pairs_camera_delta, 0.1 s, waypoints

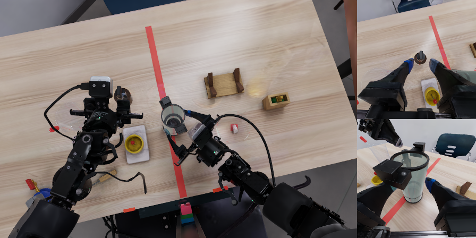R -10 5 716, -73 -59 34, 66 -73 16, 60. L -162 -58 691, 3 -58 81, 100 5 0, 37. Camera 779, 1 -21 -98

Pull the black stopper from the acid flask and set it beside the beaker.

R: position x=+0 y=+0 z=+0 rotation rx=+0.0 ry=+0.0 rz=-0.1 grip=-34 | L: position x=+0 y=+0 z=+0 rotation rx=+0.5 ry=+0.0 rz=+0.4 grip=+1
